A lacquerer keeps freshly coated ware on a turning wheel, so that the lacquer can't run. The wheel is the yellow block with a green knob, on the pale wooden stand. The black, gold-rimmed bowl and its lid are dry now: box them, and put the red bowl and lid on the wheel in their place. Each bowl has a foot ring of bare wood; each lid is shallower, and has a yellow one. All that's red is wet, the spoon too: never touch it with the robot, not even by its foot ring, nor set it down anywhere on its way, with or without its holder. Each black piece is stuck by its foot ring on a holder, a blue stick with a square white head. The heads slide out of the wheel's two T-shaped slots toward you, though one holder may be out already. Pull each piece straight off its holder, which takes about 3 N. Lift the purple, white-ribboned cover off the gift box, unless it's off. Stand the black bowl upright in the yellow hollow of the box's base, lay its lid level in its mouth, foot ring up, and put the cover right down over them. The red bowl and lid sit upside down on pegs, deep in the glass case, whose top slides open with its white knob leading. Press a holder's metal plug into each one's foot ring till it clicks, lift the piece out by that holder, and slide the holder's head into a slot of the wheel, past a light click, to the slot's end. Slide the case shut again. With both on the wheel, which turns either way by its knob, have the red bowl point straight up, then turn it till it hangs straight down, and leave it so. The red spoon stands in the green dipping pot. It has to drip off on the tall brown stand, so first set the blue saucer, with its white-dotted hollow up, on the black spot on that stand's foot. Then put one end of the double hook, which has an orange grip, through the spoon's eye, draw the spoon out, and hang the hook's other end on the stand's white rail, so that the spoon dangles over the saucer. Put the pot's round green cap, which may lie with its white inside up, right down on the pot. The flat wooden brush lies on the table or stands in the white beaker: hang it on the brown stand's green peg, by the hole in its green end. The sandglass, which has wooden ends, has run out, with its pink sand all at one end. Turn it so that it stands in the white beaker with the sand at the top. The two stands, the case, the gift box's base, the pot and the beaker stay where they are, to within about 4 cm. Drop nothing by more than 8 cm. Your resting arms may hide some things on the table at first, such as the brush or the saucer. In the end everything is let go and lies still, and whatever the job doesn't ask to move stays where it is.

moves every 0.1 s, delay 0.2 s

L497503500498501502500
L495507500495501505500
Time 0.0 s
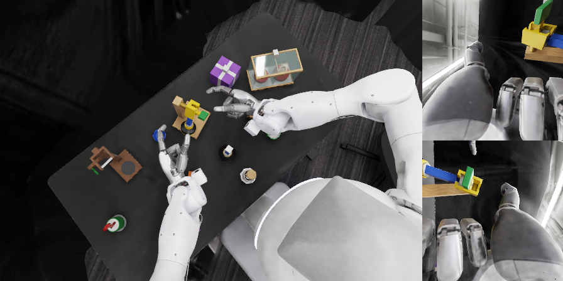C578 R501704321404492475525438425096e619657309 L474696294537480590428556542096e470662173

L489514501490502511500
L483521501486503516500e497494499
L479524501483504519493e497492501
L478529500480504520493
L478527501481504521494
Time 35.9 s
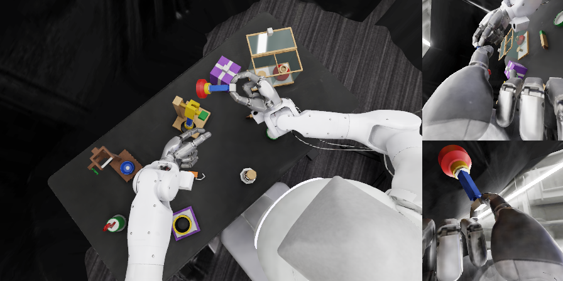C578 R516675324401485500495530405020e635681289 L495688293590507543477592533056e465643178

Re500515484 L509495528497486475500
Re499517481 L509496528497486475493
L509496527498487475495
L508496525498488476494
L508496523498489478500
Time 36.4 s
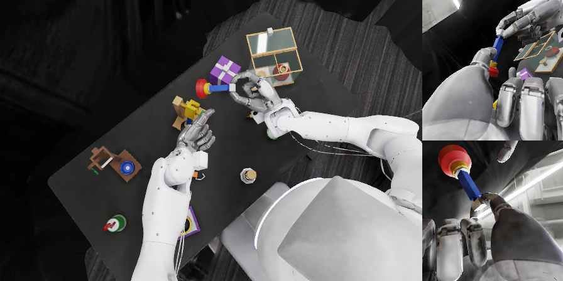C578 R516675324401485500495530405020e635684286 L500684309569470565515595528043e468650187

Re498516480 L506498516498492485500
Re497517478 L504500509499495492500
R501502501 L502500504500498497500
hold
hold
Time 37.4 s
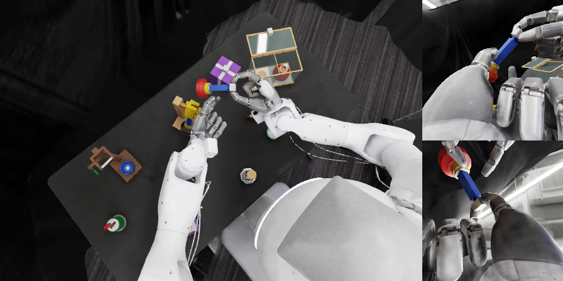C578 R516675324401485500495530405020e634688281 L502683318548454575537588530038e472658192

hold
L503498504500500499500
L505495508500500498500
L509493513501501497500
L512491517501501497500
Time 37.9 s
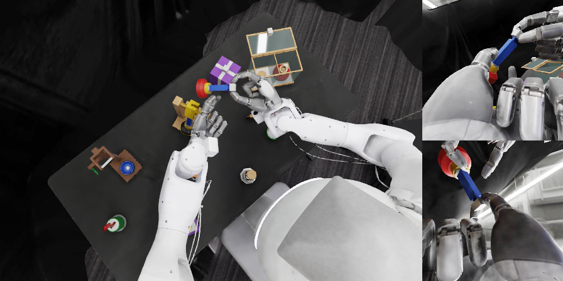C578 R516675324401485500495530405020e634688281 L503682319547454575538588530038e473658193

L511492514
L507494510
L503496506500500500483
L502497504500500500483
L501499502500500500480
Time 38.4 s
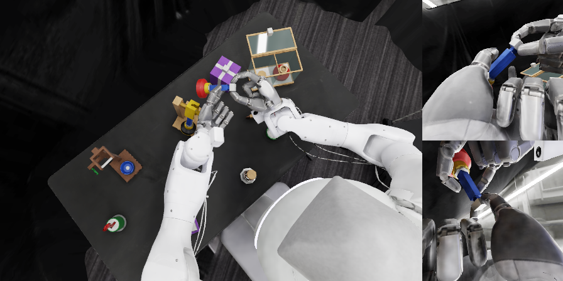C578 R516675324401485500495530405020e634688281 L508679325547452574541586530033e475658199

L500499500500500500487
L500499500500500500493
L500500500500500500493
L500500500500500500493
hold
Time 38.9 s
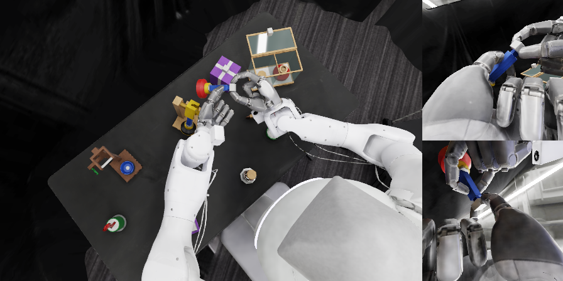C578 R516675324401485500495530405020e634688281 L508678326546452574541586530015e476658200

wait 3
R500500500500500500514
R500500500500500500509
R500500500500500500505
hold
hold
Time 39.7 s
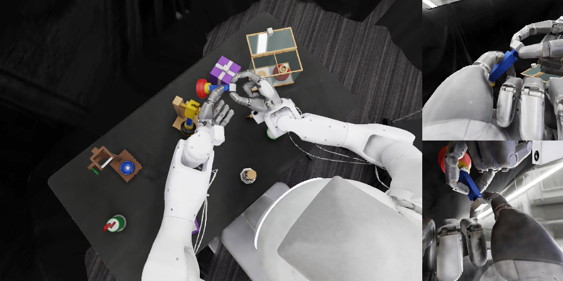C578 R516675324401485500495530405026e634688281 L508678326546452574541586530015e476658200

hold
R501500500500500500516
R503500500500500500516
R507501500500500500509 L500500500501501503490
R511502500e506507485 L500500500501501506490
R518503500e512507482 L499501499500502514490
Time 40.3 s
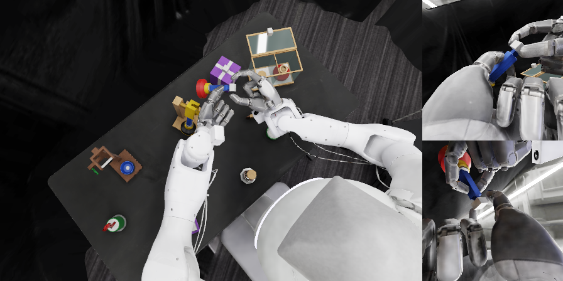C578 R517675324401485500495530405040e636688280 L508678326547452574540586530015e476657200

R523504500 L498502499500503521490
R519503500 L497501499501504526490
R513503499 L498501499501505528490
R506501499e502505489 L496501499501505528490
Re498507488 L496502499501505528490
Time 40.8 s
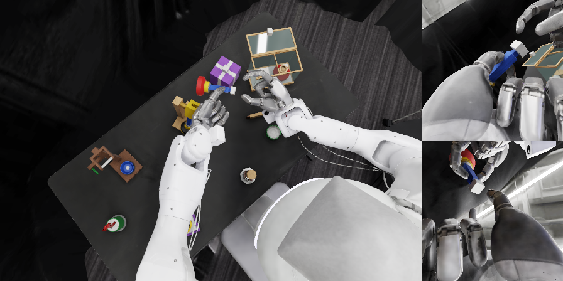C578 R526677324401485501495530405040e642689275 L508679325565472570510595530015e474650201

L496503498501505529490
L496504497501505529490
L495505497501504528490
L494505497502505528490
Re497505492 L493505497502505528490
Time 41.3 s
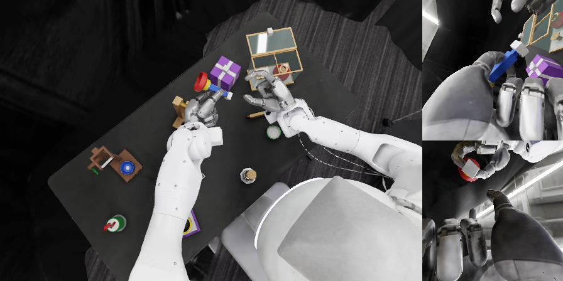C578 R527677324401485500495530405041e642690272 L506681324577510563462587532015e472637203

Re497506491 L493506496501504529490
L493507496501505529490
L493508496501505528490
L492509495501504528490
L491509494501505528490
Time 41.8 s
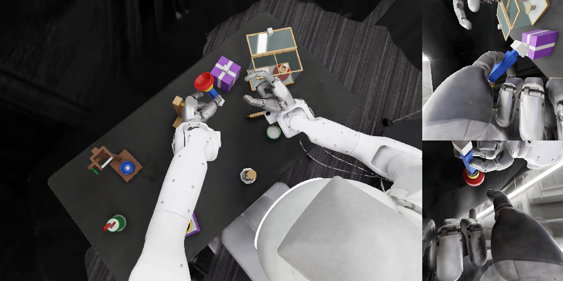C578 R527677324401485500495530405041e641691270 L502685322566549557426555539015e474625205

L491509494501505529490
L492509494501504529490
Re498504494 L490512496501504523490
Re498504494 L486516497500503517490
L487515498500501509490
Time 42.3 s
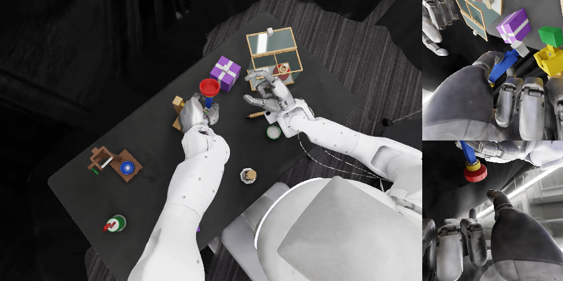C578 R527677324401485500495530405041e641691270 L498690319537576554412510546015e479615210

L490512500
L495507500
L499502500
hold
hold
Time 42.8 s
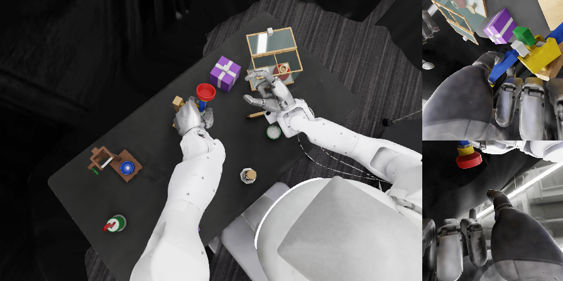C578 R527677324401485500495530405041e641692269 L493696318529580553412500548015e480616212

hold
L497500502
L494501504501501500490
L496501502
L496501501
L495500503
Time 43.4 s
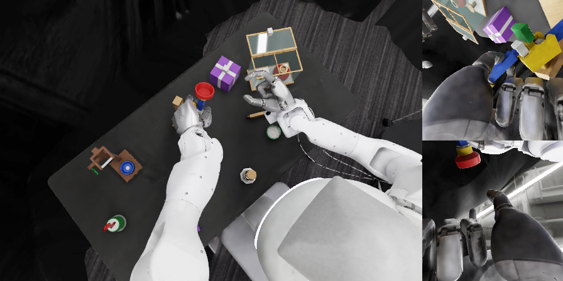C578 R527677324401485500495530405041e641692268 L491696319529579554412500548015e480617212

L495500503
L495500503
L495500502
L496500502
L496500502
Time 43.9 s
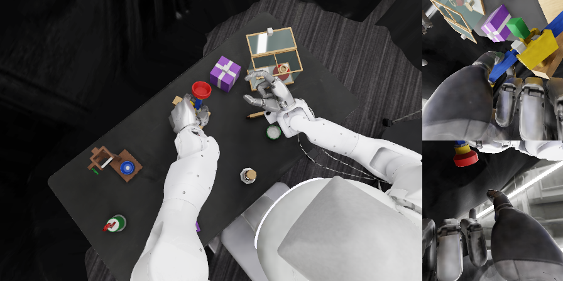C578 R527677324401485500495530405041e641692268 L489697320529579554413500549015e480618212

L497500502
L497500502
L497500502
L497500502
L497500501
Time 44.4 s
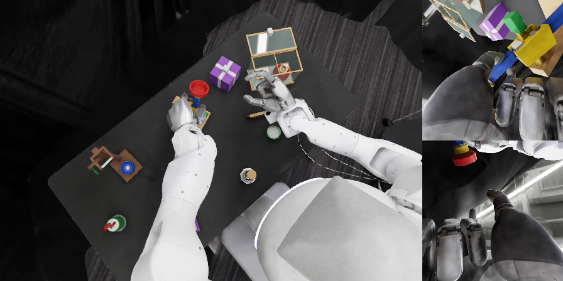C578 R527677324401485500495530405041e641692268 L487697321529579554413499548015e480619213

L497500501
L497500502
L497500502
L497501502
L497501502
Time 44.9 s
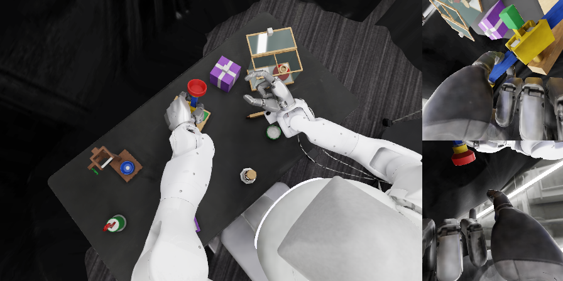C578 R527677324401485500495530405041e641692268 L486696322529579554413499548015e480619213

L498500501
hold
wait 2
L499500500500500500514
L499500500500500500509
L499500500500500500505
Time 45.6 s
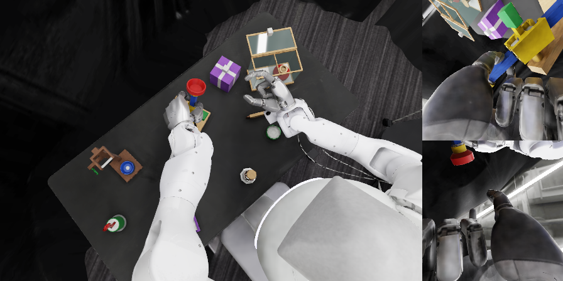C578 R527677324401485500495530405041e641692268 L485697323530579554413500549015e480620213

hold
hold
hold
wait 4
L500499499500500500515
L499498498500500500515
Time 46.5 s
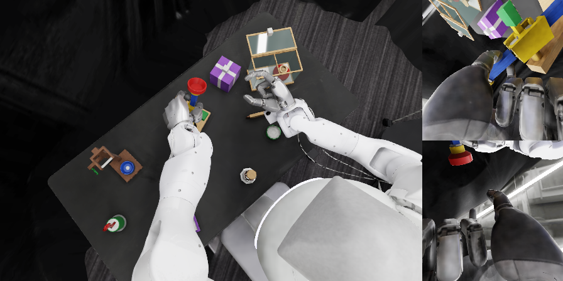C578 R527677324401485500495530405041e641692268 L485697323529579554413499549021e480620213

L498494493500500500508
L497492488
L494487482
L494485476
L484505473496502501516
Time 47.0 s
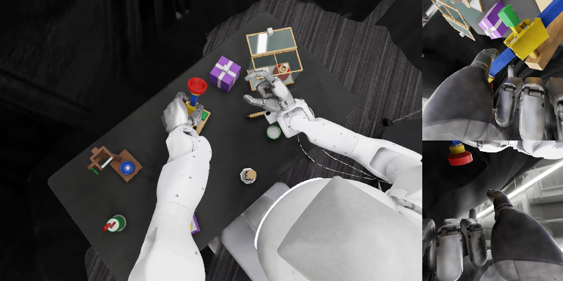C578 R527677324401485500495530405041e641692268 L484694319530579553413500549034e478618210

L475527470493504502516
L479543475491506502526
L485551482490507502519
L493550489491507502524
L496547493492506502517
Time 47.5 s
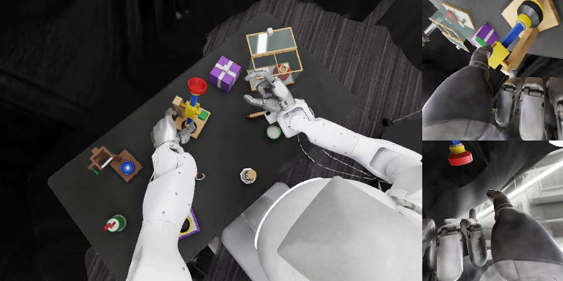C578 R527677324401485500495530405041e641692268 L475705305531585542416503555062e474618204

L499533496495504502513
L500521498497503501507
L500509500
L501503500
hold
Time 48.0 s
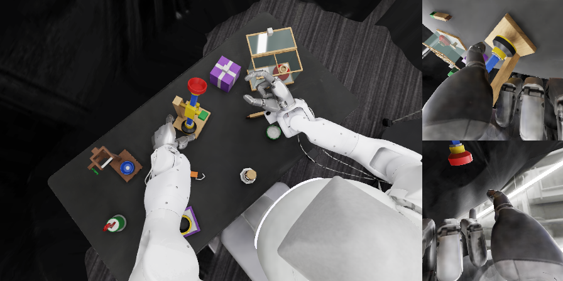C578 R527677324401485500495530405041e641692268 L473723303531590531421507561086e476628209

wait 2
L503505501
L505510503
L507516506500501500500
L508520508
L507517506
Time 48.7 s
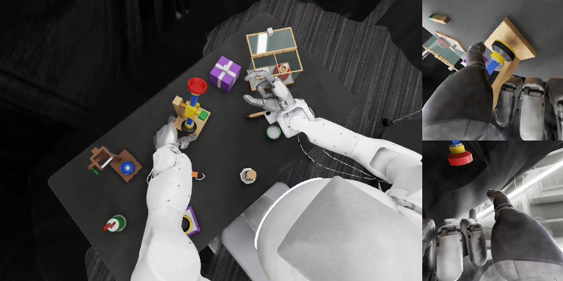C578 R527677324401485500495530405041e641692268 L474726304532590530421507561086e477630210

L505512504
L503506503501500500489
L502502501500500500489
L500501501500500500483
L500501501500500500489
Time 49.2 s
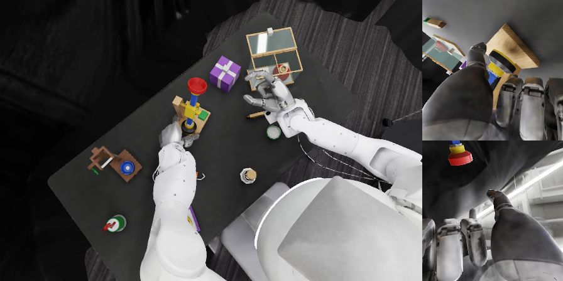C578 R527677324401485500495530405041e641692268 L477733306532590530422507562080e479637213

L501501500500500500477
L501500500500500500482
L500500500500500500491
L500500500500500500491
L500500500500500500491
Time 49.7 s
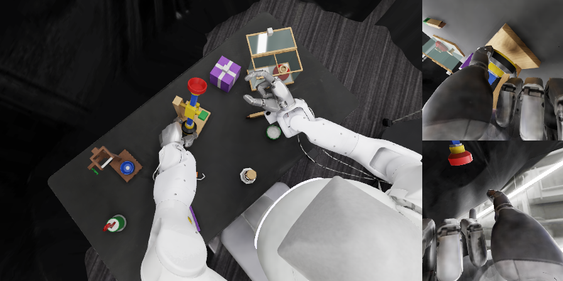C578 R527677324401485500495530405041e641692268 L477733306532590530422507562057e479637214

L499505498
L497511496
L498508497
L499502499
hold
hold
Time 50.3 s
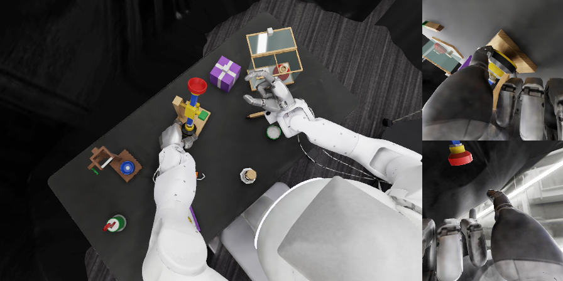C578 R527677324401485500495530405041e641692268 L476736305532590530422507562057e479639213

L495500495
L489500490
L481499484
L477499479
L481493466501498499490
L487487455501496498490
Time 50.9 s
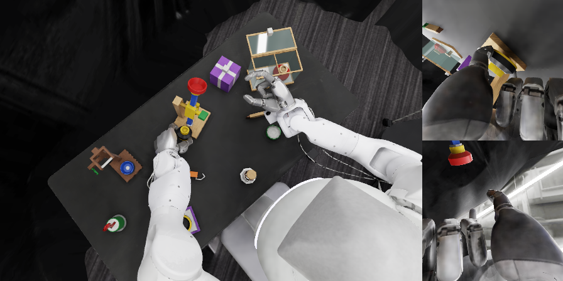C578 R527677324401485500495530405041e641692268 L471736300532590530422507562057e476637209

L490482448502494498490
L493479445503493498490
L496477445507491498490
L500476445509489497490
L504476445510488497490
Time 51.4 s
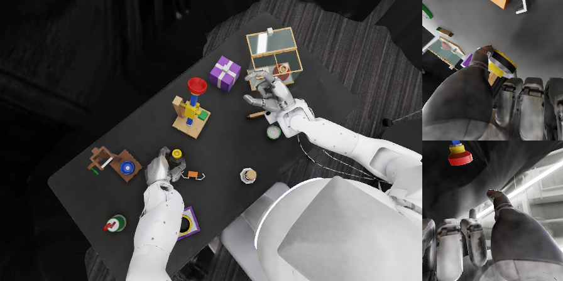C578 R527677324401485500495530405041e641692268 L466728274532587537417507555057e467626189

L506474446512487498490
L507480446512488497490
L507484446512489497490
L506501447510490498490e513522434
L505517449509492499490e517534440
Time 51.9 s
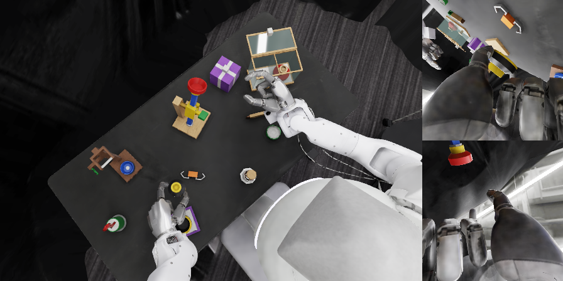C578 R527677324401485500495530405041e641692268 L469716244526576560407502537057e466622157

L505525451507493498490
L505527455506494498490
L503520469504496499490
L503513480e511513483
L501505491
